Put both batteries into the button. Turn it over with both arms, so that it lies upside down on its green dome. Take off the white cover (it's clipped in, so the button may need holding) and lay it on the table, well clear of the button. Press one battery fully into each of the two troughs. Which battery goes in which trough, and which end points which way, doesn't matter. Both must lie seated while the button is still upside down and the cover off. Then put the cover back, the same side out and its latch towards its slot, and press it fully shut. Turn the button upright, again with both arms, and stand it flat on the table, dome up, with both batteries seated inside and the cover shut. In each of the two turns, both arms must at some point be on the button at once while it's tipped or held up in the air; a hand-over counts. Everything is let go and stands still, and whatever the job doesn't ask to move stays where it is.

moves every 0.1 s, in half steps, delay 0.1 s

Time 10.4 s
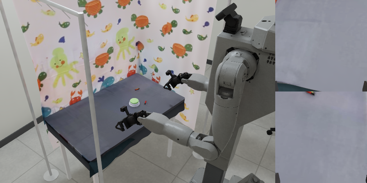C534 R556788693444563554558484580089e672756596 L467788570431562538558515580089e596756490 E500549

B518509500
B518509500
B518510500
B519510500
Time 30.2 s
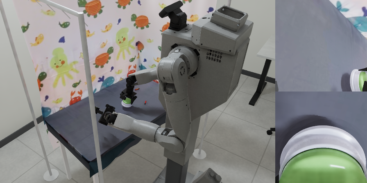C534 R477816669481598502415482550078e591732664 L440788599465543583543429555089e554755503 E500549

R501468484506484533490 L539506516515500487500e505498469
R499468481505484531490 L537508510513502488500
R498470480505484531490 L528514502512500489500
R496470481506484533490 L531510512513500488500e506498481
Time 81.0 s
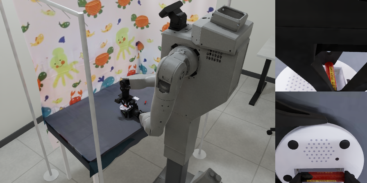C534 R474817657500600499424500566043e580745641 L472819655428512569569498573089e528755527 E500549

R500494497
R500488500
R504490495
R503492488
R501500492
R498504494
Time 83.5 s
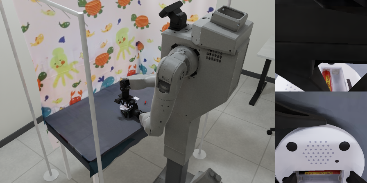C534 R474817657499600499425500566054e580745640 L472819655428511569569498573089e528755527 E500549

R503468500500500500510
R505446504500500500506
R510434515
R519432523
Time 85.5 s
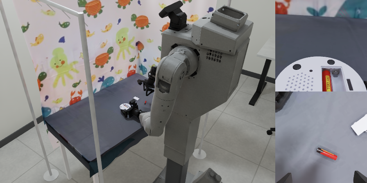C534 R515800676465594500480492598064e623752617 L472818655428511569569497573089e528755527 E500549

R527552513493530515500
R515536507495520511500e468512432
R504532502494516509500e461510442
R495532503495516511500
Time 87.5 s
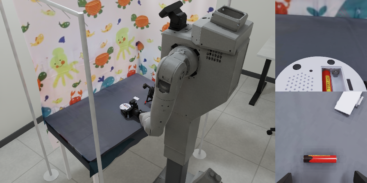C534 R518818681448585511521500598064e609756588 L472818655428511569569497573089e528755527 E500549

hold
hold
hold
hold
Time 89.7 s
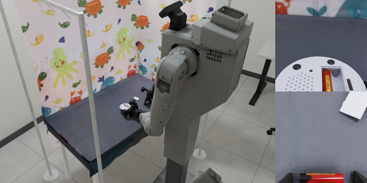C534 R514827681447584511521501598060e608756593 L472818655428511569569497573089e528755527 E500549

R500502500500500500490
R501502502502500499490
R501502504502500499490
R502502506502502499490
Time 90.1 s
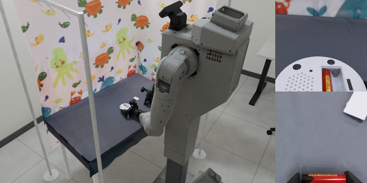C534 R513827681447584510521502598045e608756593 L472818655428511569569497573089e528755527 E500549

R502502503502500499490
R500502500502500499495
R503502500500500500495
R501502502500500500495
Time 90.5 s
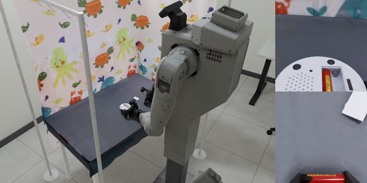C534 R513827681447584510521501598043e608756593 L472818655428511569569497573089e528755527 E500549

R503502500500500500505
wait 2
R499486498
R497470500
R492450496501486492500
R483432490503472488500
R477430492505466487500
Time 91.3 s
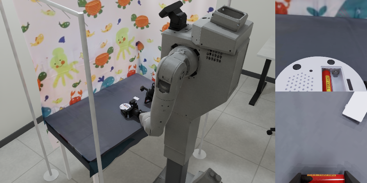C534 R513822680451587508515500599043e610756596 L472818655428511569569497573089e528755527 E500549

R476430497508468487500
R468434493507468485500
R460438485505466487500
R453446482503466488500e479494560
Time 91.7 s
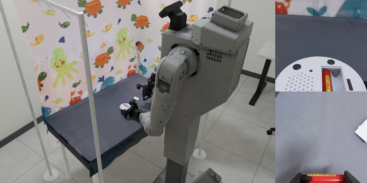C534 R509812676461592501492495600043e615755610 L472818655428511569569497573089e528755527 E500549

R451450483505468487500e466496552
R441458473503470488500
R438464461501466487500
R444470474504468485500
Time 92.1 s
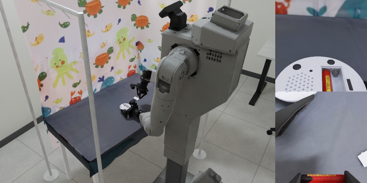C534 R499805670472596497468494594043e610753621 L472818655428511569569497573089e528755527 E500549

R448476483507468485500e442492539
R444482481505468487500e434494528
R437488464501468487500
R438502451498466484500
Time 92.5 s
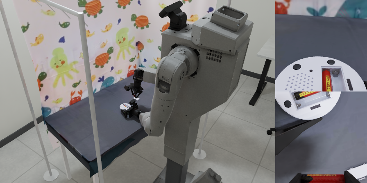C534 R490803667485599498447493585043e600751630 L472818655428511569569497573089e528755527 E500549

R444502466502470486500
R462498485501482492500
R473504487500486493500
R480512485499484491500
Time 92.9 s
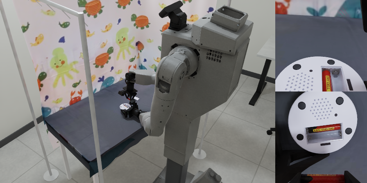C534 R481804662493600499432497573043e589749634 L472818655428511569569497573089e528755527 E500549

R483518480497484490500
R483512480497488492500
R486504483498492497500e486490518
R489502488e494492519
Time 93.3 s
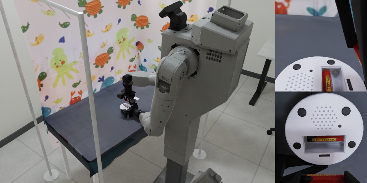C534 R479809660500600499426500567043e584748636 L472818655428511569569497573089e528755527 E500549

R497504495
R500508503
R502510496
R499510491
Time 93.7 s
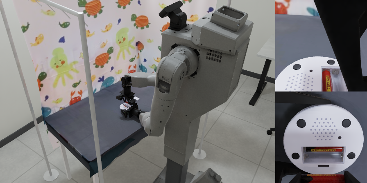C534 R477811659500600500425500566043e583747637 L472818655428511569569497573089e528755527 E500549

R497504490
R499500488e499496508
R498496487e500496510
R499492491
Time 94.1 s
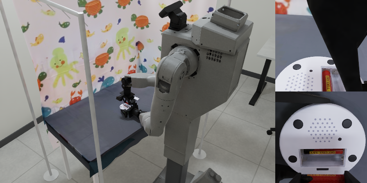C534 R477813658500600499424500566043e583747637 L472818655428511569569497573089e528755527 E500549

R499494496
R499494496
R498494494
R499496496
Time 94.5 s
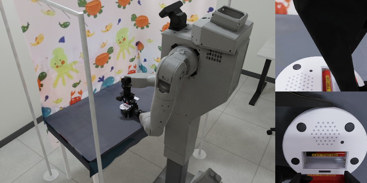C534 R477813658500600499424501566043e583747638 L472818655428511569569497573089e528755527 E500549

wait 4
R499510496
R500518490
R498518487
R499518488
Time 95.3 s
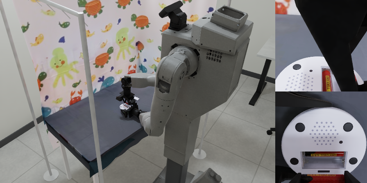C534 R477813659500600499425500566043e583747638 L472818655428511569569497573089e528755527 E500549

R499516491
R500516493
R499516496
R496514498e493496507
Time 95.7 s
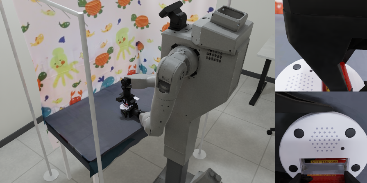C534 R477815658500600499425500566043e582747637 L472818655428511569569497573089e528755527 E500549

R496510498e491496509
R498510501
R498506504
R500508503
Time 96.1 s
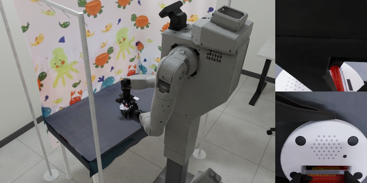C534 R476817657500600497425501566043e581747637 L472819655428512568569498573089e528755527 E500549

R501506502
R501506502
R501504502
R498504501
R498504501
R500504503
hold
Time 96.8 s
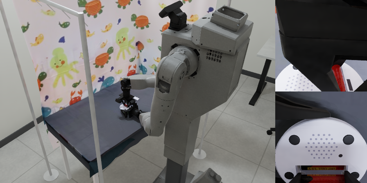C534 R475817658499600498425500566043e581747638 L472819655428511568569498573089e528755527 E500549

hold
R502500499499498498514
R502500499499500498511
R500500500500500500507
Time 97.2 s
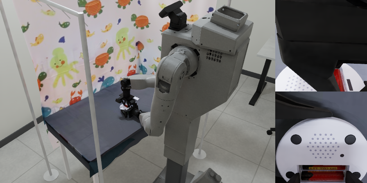C534 R476817657500600498425501566050e581747638 L472819655428511568569498573089e528755527 E500549

hold
hold
hold
R499492498
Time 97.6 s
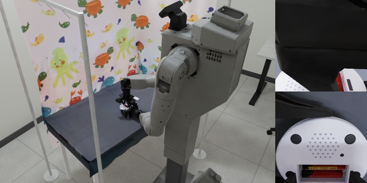C534 R476817658500600498425501566054e581747638 L472819655428511568569498573089e528755527 E500549

R499482498
R499480498
R497482500
R501490502500500500495
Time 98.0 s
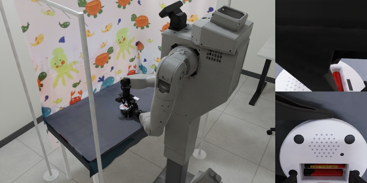C534 R476815657500600498425501566054e581747638 L472819655428511568569497573089e528755527 E500549

R500494500499500498495
R500496500499500498490
R499496498500500500490
R499496498500500500490
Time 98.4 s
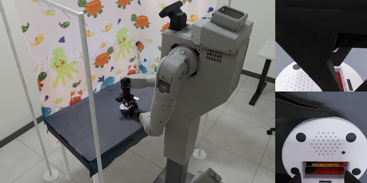C534 R476815657500600497425502566039e581747638 L472818655428511568569497573089e528755527 E500549

R499498498500500500490
R499498498500500500492
hold
hold
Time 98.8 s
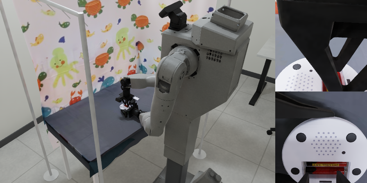C534 R476815657500600497425502566028e581747638 L472818655428511568569497573089e528755527 E500549

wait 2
R502508499
R503516498
R503520498
R503520498
R502516496
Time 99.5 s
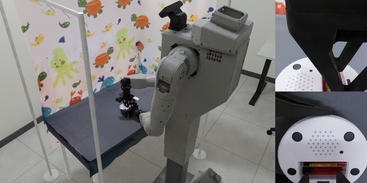C534 R476816658500600498425501566028e581747638 L472818655428511568569497573089e528755527 E500549

R501516494
R501516494
R502514496
R503512498
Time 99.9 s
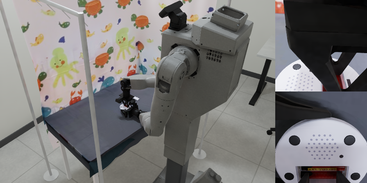C534 R476817658500600499425501566028e581747638 L472819655428512568569498573089e528755527 E500549

R503510498
R503510498
R503508498
R503510498
R503508498
R503506498
R503504500
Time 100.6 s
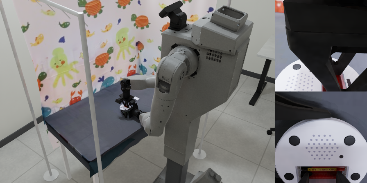C534 R476818657500600498425501566028e581747637 L472819655428512569569498572089e528755527 E500549

R503504500
R503504500
hold
hold
R502504499
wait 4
R505478504
R506452508
R517430534502500496540
R518418570509500496540 L501504502
R521436588512500496527
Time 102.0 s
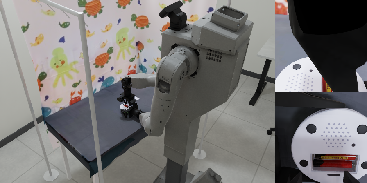C534 R480811660504600498424504565062e584745642 L472818656429511569570497572089e528755527 E500549

R519458592512500496508e512468565
R522474578507500495500e512470558
R525488573507500495500
R524498574507500495500
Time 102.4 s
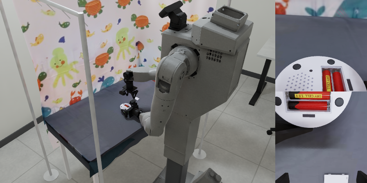C534 R484806675506600505424502565070e587741651 L473818656429511569569498572089e528755528 E500549

R525506569507500495500
R520514562507500495500
R516520553507500495500e499484526
R511518543505502497500e495484523
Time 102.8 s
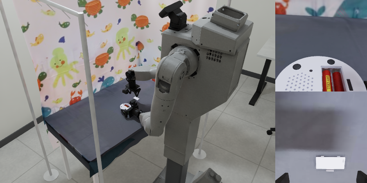C534 R490811686510599509424502565070e588739654 L473818656429511569569498572089e528755528 E500549

R508508539
R501498529502500499500
R498502518503500498500
R495502513
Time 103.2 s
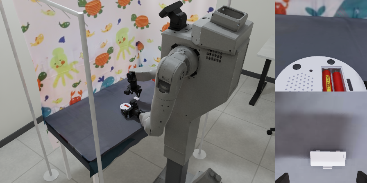C534 R493816692512599511425502566070e588738657 L473818656429511569569498572089e528755528 E500549

R494504509502500499500
R496504505503500498500
R492502503
R490500503
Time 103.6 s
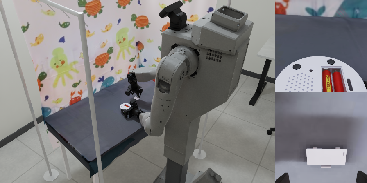C534 R495819695514598513425502566070e587738656 L473818656429511569569498572089e528755528 E500549

R492502506502500499500
R492498506
R490492503
R486488500
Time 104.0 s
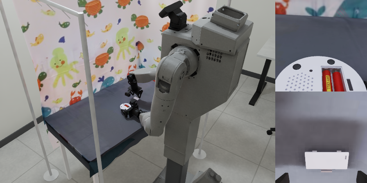C534 R495821695515598514425502567070e586738656 L473818656429511569569498572089e528755528 E500549

R488488501
R487488499
R487488499
R490490500
R494494499
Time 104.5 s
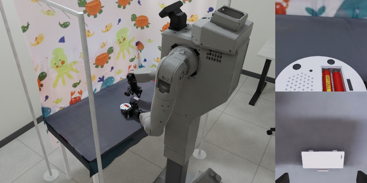C534 R494820696515598514425502566070e585738656 L473818656429511569569498572089e528755528 E500549

hold
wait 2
R499512496
R498524494500498500500
R497528492
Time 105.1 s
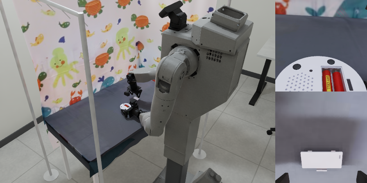C534 R493820696514598514425501566070e585738656 L473818656429511569569498572089e528755528 E500549

R498526494
R500518497
R503516500
R504516502
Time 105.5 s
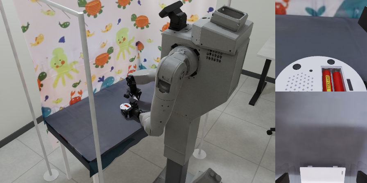C534 R493825694514598514424502565070e583739654 L473818656429511569569498572089e528755528 E500549

R505518504
R504512502
R501510502
R501510502
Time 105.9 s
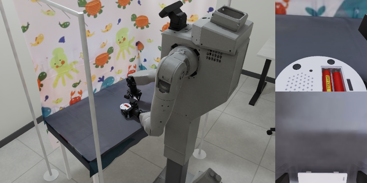C534 R493827695515598514424502565070e582739653 L473818656429511569569498572089e528755528 E500549

R501508502
R501506502
R501504502501498502495
R502504503501498502495
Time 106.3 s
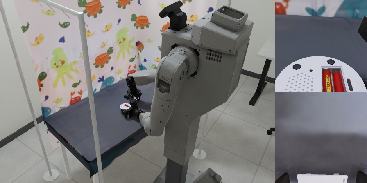C534 R493827695514598515424501565069e582739653 L473818656429511569569498572089e528755528 E500549

R503502500500500500490
R503500500500500500490
R503500500500500500490
R501500502500500500490
